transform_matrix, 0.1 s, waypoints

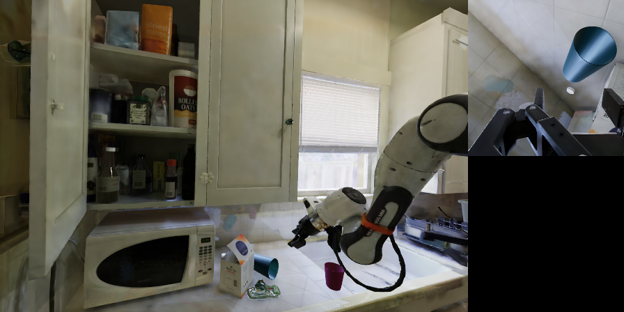R 607 -157 392, 72 -7 -69, -37 81 -46, 65. Camera 87 496 743, 84 -55 -1, -55 -84 3
matrix: -0.590 -0.365 0.720 0.607 -0.584 0.809 -0.069 -0.157 -0.557 -0.461 -0.690 0.392; gripper: 0.065

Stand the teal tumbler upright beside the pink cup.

matrix: -0.619 -0.345 0.705 0.652 -0.495 0.869 -0.010 -0.162 -0.610 -0.355 -0.709 0.312; gripper: 0.066
